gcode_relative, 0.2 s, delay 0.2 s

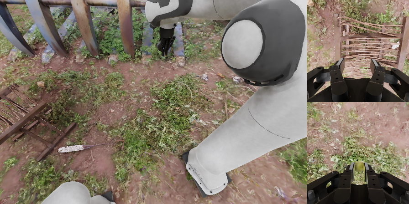R 569 -321 348, 0 0 -100, 33 -94 0, 18. L 594 562 427, 0 -1 -100, -79 -62 0, 52. Camera -1 -1 802, 51 -22 -83, -40 -92 0

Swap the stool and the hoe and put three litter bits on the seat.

T1 G91 G1 X0.0 Y0.0 Z0.0 A0.0 B0.0 C0.0 S0.2
T2 G91 G1 X0.8 Y0.8 Z0.5 A0.0 B0.0 C0.0 S51.8
